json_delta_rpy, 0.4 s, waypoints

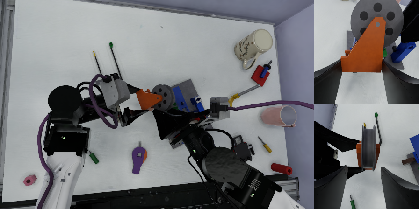R 332 68 241, 84 39 -37, 13 -82 -56, 52. L 370 122 196, 28 -96 -6, -93 -28 22, 60. Camera 297 199 700, 12 -23 -97, -2 -97 23

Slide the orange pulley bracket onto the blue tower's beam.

{"right": {"position": {"x": 0.0, "y": 0.0, "z": 0.1}, "grip": 0.64}, "left": {"position": {"x": -0.4, "y": -2.0, "z": 11.4}, "rotation": {"roll": -0.5, "pitch": -2.6, "yaw": -1.0}, "grip": 0.24}}
